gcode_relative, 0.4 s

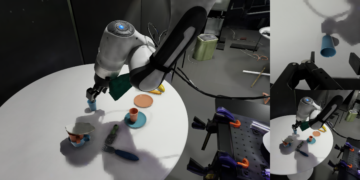R 712 17 107, 43 -13 -89, 25 97 -3, 66. Camera 390 455 533, 27 -75 -60, -94 -33 0

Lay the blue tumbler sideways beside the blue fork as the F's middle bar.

G91 G1 X3.3 Y-1.7 Z-6.3 A0.2 B-0.2 C0.0 S65.6
